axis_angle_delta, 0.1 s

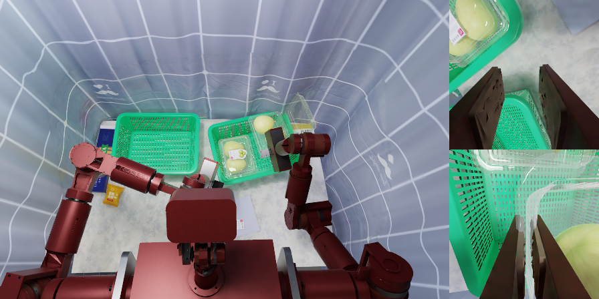R 442 -221 158, 26 6 -96, 94 21 27, 3. L 332 2 188, 27 -12 -96, -89 35 -29, 22. Camera 70 -26 1187, 35 -2 -94, -2 -100 2

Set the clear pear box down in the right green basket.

right position: 0.0 0.0 -1.0; rotation: -0.86 0.05 0.50 0.1; gripper: 0.0
left position: 0.0 0.0 0.0; gripper: 2.2
